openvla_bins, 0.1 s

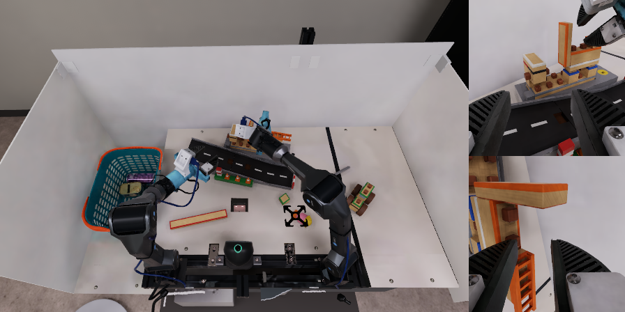R 119 -105 1070, 15 -20 97, 14 -97 -22, 33. L -99 -8 1026, 64 -53 56, 77 53 -37, 59. Camera 1006, -2 -56 -83

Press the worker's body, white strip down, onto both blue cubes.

128 129 129 127 128 126 92 128 128 128 128 128 128 161
